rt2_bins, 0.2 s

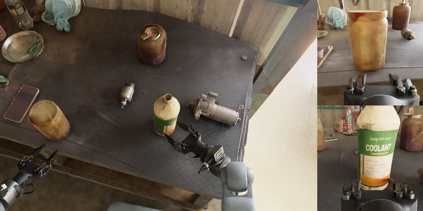R 518 -8 32, 53 77 -35, 83 -56 0, 65. L 356 426 22, 91 -19 -38, -20 -98 0, 56. Camera 118 -34 1008, 45 8 -89, 19 -98 0

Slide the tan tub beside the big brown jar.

0 128 128 128 128 128 128 72 141 135 124 128 129 125 96
